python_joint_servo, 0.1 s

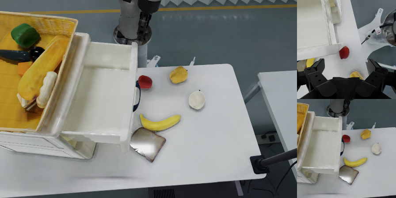R joints 2 -37 20 -147 1 111 68, 337 112 337, 4 -19 -98, -99 9 -6, 85. Camera 909 195 865, -47 -5 -88, -11 99 1
arm.servo_j([0.032, -0.645, 0.356, -2.569, 0.018, 1.936, 1.195])
arm.gripper.move(0.085)

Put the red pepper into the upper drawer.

arm.servo_j([-0.036, -0.360, 0.604, -2.486, -0.116, 2.011, 1.563])
